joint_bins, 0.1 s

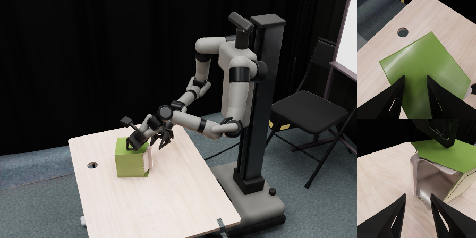R joints 5 25 -41 -120 8 27 1, 443 87 94, 68 65 -35, 69 -72 1, 44. L joints -23 29 -17 -109 -3 62 -52, 567 123 154, 39 -47 -79, -77 -64 0, 38. Camera 846 1495 1245, -28 -77 -56, -94 34 0

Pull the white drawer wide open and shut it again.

132 126 130 128 125 128 126 124 128 127 128 129 128 127 128 114
